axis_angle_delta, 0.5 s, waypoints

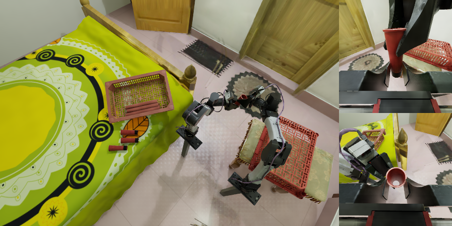R 363 140 275, -2 99 -17, 99 -1 -17, 39. L 352 142 220, 70 -70 12, -71 -71 0, 34. Camera -429 23 1220, 34 35 -87, 72 -70 0

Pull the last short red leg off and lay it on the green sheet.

right position: 0.0 0.0 -0.1; rotation: 0.02 1.00 0.00 0.7; gripper: 5.6
left position: 0.0 0.0 0.1; gripper: 0.0
